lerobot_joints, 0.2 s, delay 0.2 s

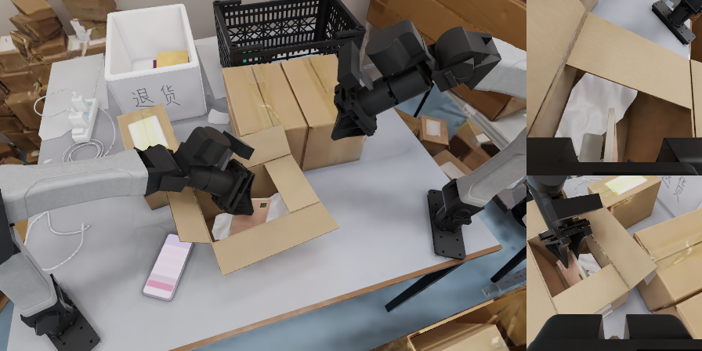R joints 1 79 90 -56 0 0, 142 -176 289, 29 65 -70, 91 -42 -1, 0. L joints -15 103 78 -21 15 -15, 106 35 136, -1 -72 -70, -88 -33 35, 26. Camera -248 83 766, 56 -14 -81, -25 -97 0
{"right_j1.pos": 0.8, "right_j2.pos": 79.1, "right_j3.pos": 90.4, "right_j4.pos": -56.0, "right_j5.pos": -0.4, "right_j6.pos": 0.1, "right_grip.pos": 0, "left_j1.pos": -15.0, "left_j2.pos": 102.7, "left_j3.pos": 78.2, "left_j4.pos": -21.4, "left_j5.pos": 14.6, "left_j6.pos": -14.8, "left_grip.pos": 35}

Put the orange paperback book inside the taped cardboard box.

{"right_j1.pos": 0.8, "right_j2.pos": 79.1, "right_j3.pos": 90.4, "right_j4.pos": -56.0, "right_j5.pos": -0.4, "right_j6.pos": 0.1, "right_grip.pos": 0, "left_j1.pos": -16.4, "left_j2.pos": 96.7, "left_j3.pos": 74.4, "left_j4.pos": -18.4, "left_j5.pos": 9.9, "left_j6.pos": -14.0, "left_grip.pos": 34}
